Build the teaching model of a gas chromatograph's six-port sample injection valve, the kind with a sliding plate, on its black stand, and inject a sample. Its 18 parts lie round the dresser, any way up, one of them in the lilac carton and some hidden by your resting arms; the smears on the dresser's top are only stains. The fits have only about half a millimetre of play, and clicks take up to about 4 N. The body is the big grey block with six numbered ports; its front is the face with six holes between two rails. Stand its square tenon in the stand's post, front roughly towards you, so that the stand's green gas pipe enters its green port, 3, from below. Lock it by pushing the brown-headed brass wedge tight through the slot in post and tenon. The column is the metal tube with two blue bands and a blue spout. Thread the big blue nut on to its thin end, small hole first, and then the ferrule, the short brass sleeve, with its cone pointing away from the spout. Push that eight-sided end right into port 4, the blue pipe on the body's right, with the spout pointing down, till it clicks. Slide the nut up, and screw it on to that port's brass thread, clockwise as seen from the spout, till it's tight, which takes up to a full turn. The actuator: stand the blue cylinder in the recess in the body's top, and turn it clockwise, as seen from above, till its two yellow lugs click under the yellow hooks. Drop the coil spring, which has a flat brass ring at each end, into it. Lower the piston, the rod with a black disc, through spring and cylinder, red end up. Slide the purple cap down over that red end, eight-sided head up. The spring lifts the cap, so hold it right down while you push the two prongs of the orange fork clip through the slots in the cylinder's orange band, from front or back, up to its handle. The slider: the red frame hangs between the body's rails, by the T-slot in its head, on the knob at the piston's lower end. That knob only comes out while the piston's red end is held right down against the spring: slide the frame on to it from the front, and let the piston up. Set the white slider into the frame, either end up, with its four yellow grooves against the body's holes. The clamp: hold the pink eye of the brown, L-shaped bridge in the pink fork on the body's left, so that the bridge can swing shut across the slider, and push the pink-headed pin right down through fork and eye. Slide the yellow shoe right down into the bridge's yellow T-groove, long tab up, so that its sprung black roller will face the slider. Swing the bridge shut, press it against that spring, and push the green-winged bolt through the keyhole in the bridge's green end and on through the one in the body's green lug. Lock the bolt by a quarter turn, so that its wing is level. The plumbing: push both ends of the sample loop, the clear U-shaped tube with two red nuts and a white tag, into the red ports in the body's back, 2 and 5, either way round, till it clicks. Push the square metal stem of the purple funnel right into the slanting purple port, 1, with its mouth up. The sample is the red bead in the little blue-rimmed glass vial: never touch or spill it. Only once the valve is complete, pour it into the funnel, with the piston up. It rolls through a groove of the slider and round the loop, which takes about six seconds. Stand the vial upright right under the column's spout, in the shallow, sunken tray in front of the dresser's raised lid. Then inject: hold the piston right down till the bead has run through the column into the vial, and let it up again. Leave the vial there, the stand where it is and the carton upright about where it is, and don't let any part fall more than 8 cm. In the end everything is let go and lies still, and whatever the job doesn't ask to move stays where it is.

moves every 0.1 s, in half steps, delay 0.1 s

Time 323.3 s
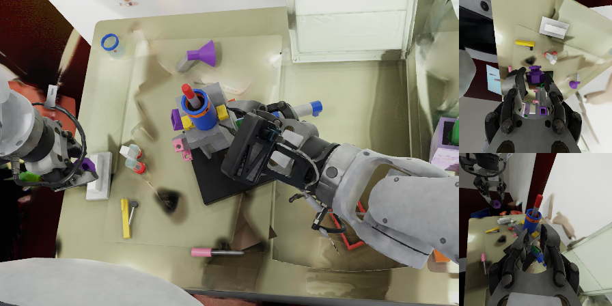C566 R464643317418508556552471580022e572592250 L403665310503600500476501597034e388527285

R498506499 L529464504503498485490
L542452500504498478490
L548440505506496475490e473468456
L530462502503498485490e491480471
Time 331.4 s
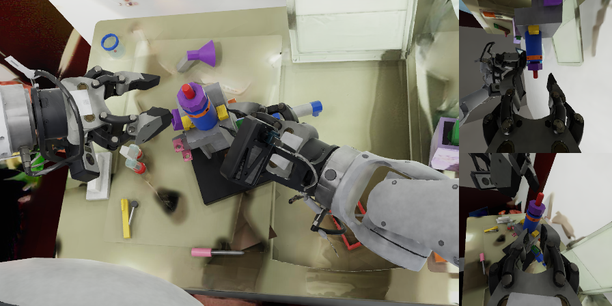C566 R464645317418509557552470580026e573592249 L447634320581552528471494596044e377526284

R563530474486518492513
R545520483491512496500
R545520483491512496500
R552526479487516493500
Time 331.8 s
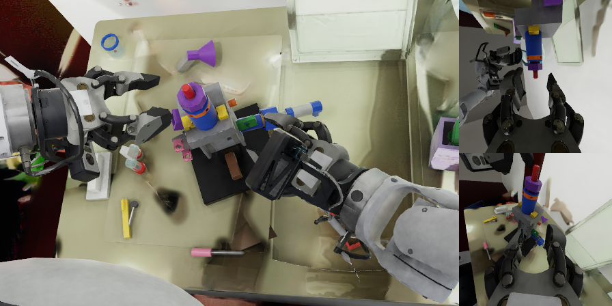C566 R474651312424518563558474577043e576591239 L447634320581552528471494596044e377526284

R563532474484520491500
R545518483491512496500
R543518484491512496500
R554526480487516493500
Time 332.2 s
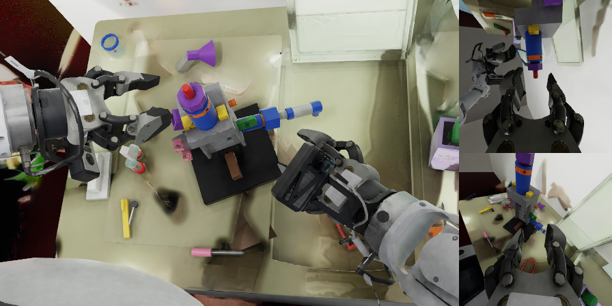C566 R484656308432527568564477573043e577591226 L447634320581552528471494596044e377526284

R563532474486520492500
R545520483491514496500
R541522480490514497500
R549530476488518496500
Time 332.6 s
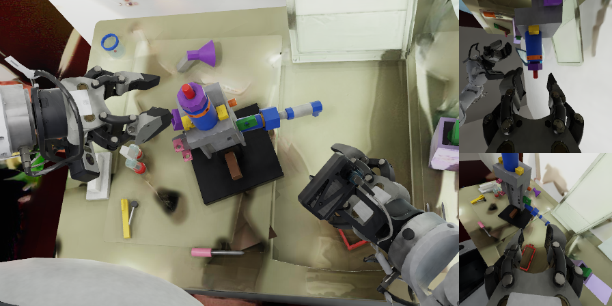C566 R494662304441536572571480568043e577590214 L447634320581552528471494596044e377526284

R558538471484522495500
R536524481490514497500
R531522481489514502500
R536528477488518503500
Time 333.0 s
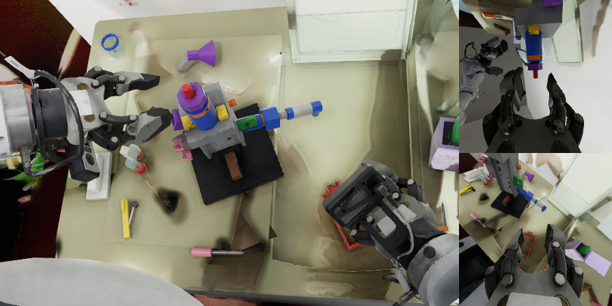C566 R503668300451544575578484561043e576590206 L447634320581552528471494596044e377526284

R539532474487520501500
R526524482492514501500
R518518486493510503500e500494500
R518518488493512503500
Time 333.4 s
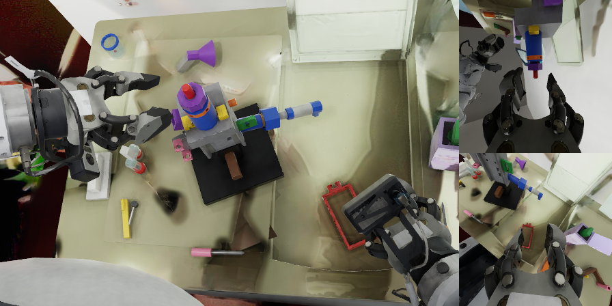C566 R510673296459549577584489552043e575589202 L447634320581552528471494596044e377526284

R514518488493510503500
R511514488495508504500
R510510490496506502500
R510510493496506502500
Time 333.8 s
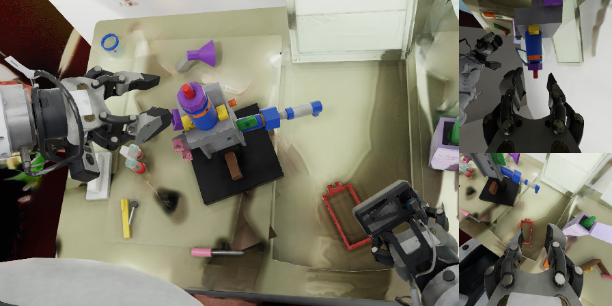C566 R512676293463551577588492547043e575588202 L447634320581552528471494596044e377526284

R510510493496508502500
R510510493496508502500
R506508495
R504504498
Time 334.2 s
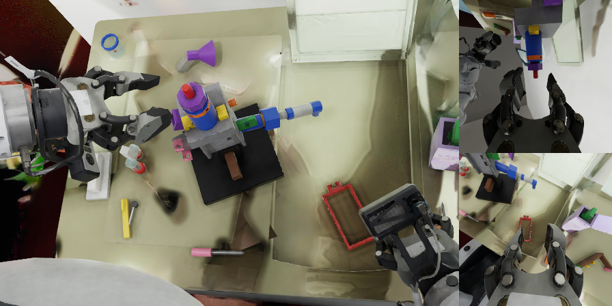C566 R514678292466553578590495543043e575588202 L447634320581552528471494596044e377526284

hold
hold
hold
Re490512473
Re479526448
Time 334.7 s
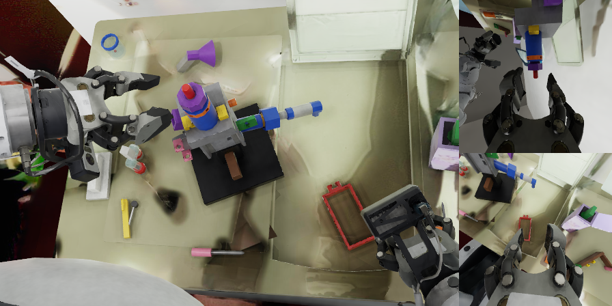C566 R514679292466553577590495543043e574589201 L447634320581552528471494596044e377526284

R504496505e471534437
R504494508e467536439
R505494506e465536443
R505494506e461536445
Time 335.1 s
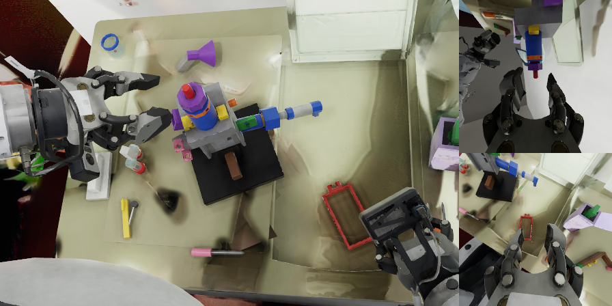C566 R514679291465554577590495544043e569595190 L447634320581552528471494596044e377526284

R505496506e458538450
R504496505e454540452
R504496505e451540455
R504496505e449540458
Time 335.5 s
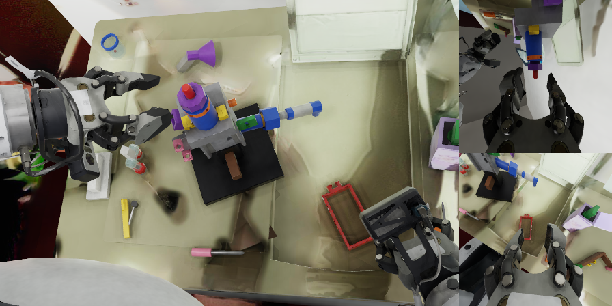C566 R514679291465554577590495544043e560602180 L447634320581552528471494596044e377526284

R504496505e447540461
R504496505e444540465
R504496505e442540468
R504496505e452532478
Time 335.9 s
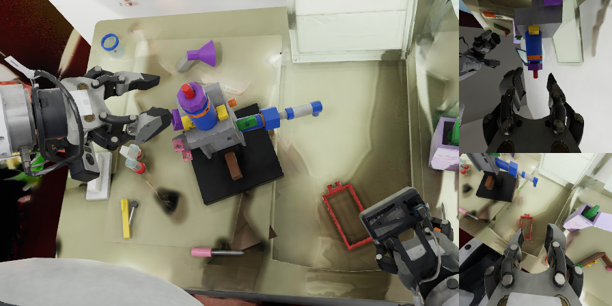C566 R514679291465554577590495544043e551610173 L447634320581552528471494596044e377526284

R506496505
R505496504
hold
hold
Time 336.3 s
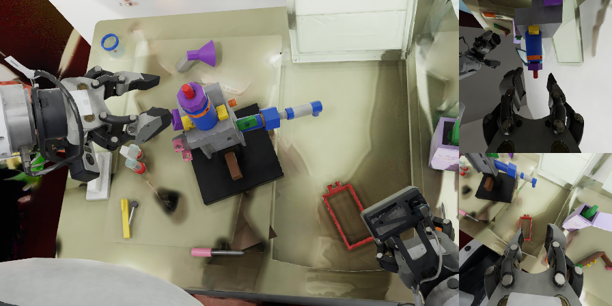C566 R514679292466553578590495543043e545613170 L447634320581552528471494596044e377526284

hold
R519520487494512498500
R536540474487522498500
R529538474487518501500
R532538473489520502500
R539544469487524501500
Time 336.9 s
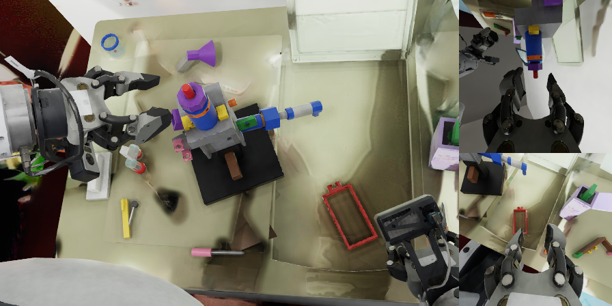C566 R520685288476559577595497532043e542613168 L447634320581552528471494596044e377526284

R530538472488520499500
R529536474490518500500
R530538472490520500500
R530540472488520499500
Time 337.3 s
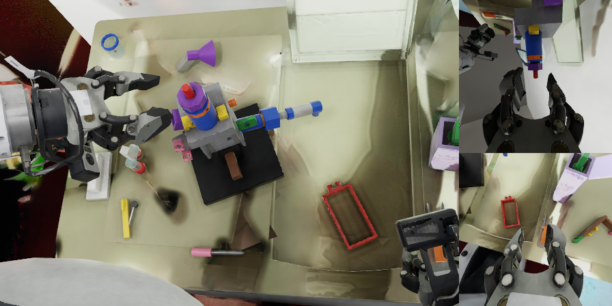C566 R527692283487564576598498518043e538613166 L447634320581552528471494596044e377526284

R515522483493510500500
R513516489494508501500
R517518487494510501500
R517518487496510499500
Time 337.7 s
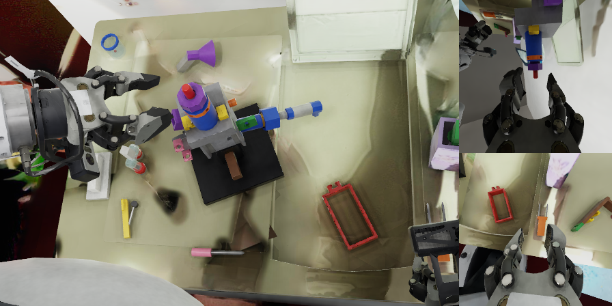C566 R531697279494568573600499509043e535614165 L447634320581552528471494596044e377526284

R513516489497508500500
R509514491497506500500
R509512494497506500500
R509510494497506500500
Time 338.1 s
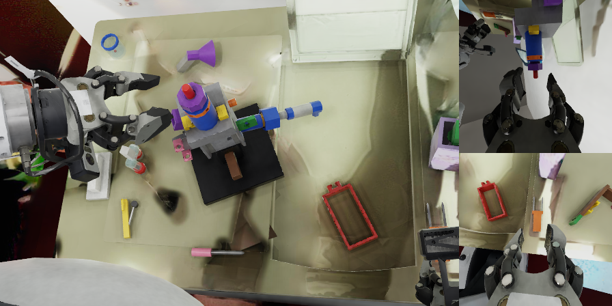C566 R534700277498570571600499504043e534615164 L447634320581552528471494596044e377526284

R509510491497506500500
R507510493497506500500
R504506495
hold
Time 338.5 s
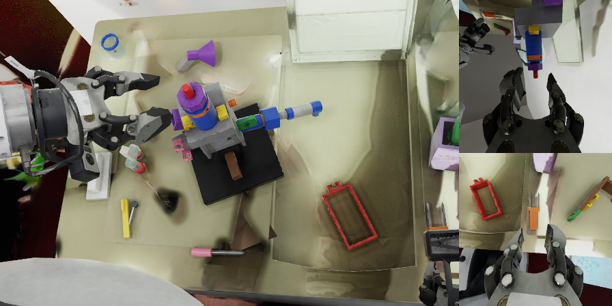C566 R536702276501571570600499500043e533615164 L447634320581552528471494596044e377526284

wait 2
R499512509
R497520518
R499520519
R501510513
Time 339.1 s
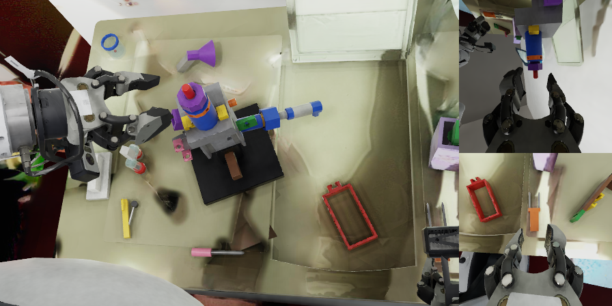C566 R535704278501572570600499500043e533618166 L447634320581552528471494596044e377526284

R500510510503500500500
R500510510
R500512510
R501510513
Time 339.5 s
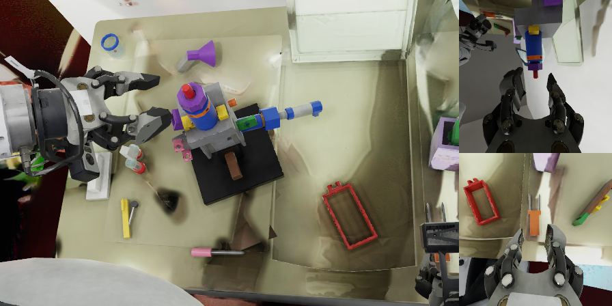C566 R535706280501571571600499500043e533620168 L447634320581552528471494596044e377526284

R499512512
R500510510
R501506506
hold
